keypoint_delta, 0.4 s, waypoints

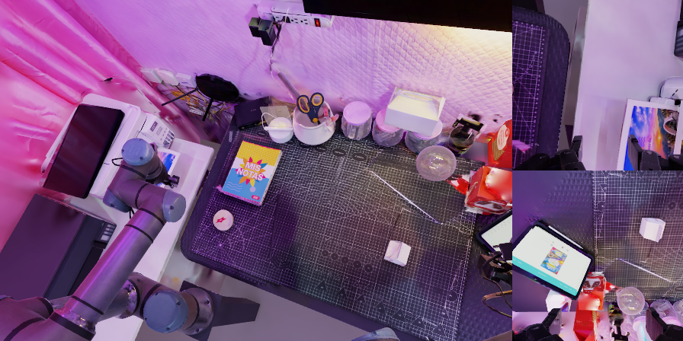R 319 791 77, 17 88 44, -93 0 37, 88. L -593 1010 407, -26 96 7, -93 -27 24, 51. Camera 1210, -23 90 37, 97 25 0

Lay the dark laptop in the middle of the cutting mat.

L427432548509499498466492509
